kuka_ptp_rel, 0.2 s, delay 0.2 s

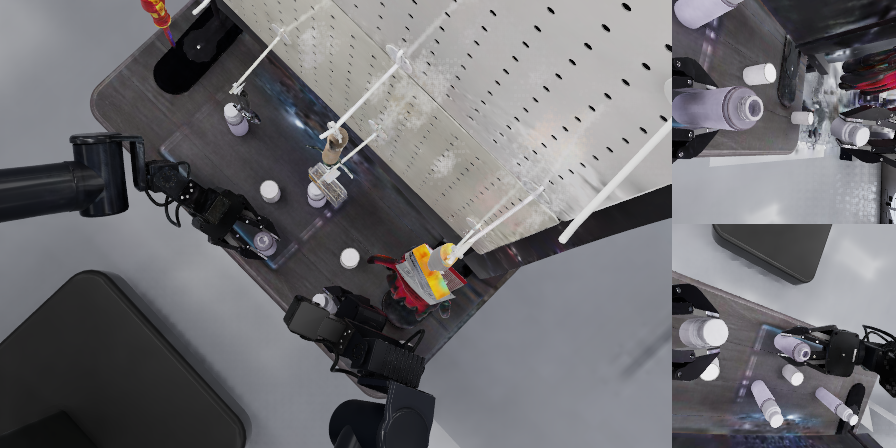R joints -47 -41 60 -69 -1 -9 66, 498 -181 172, -2 53 -85, 94 31 18, 27. L joints -37 12 -65 -38 25 -14 -40, 491 -34 68, 22 -85 -47, -97 -25 0, 32. Camera 485 -192 1401, 9 8 -99, 73 -69 1

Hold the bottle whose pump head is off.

R: PTP_REL {A1 -0.68, A2 -0.74, A3 2.54, A4 -2.06, A5 7.01, A6 0.73, A7 -1.70}
R: GRIP(0.0)
L: PTP_REL {A1 -0.03, A2 -0.09, A3 0.01, A4 0.31, A5 -0.03, A6 -0.24, A7 -0.12}
L: GRIP(0.0)
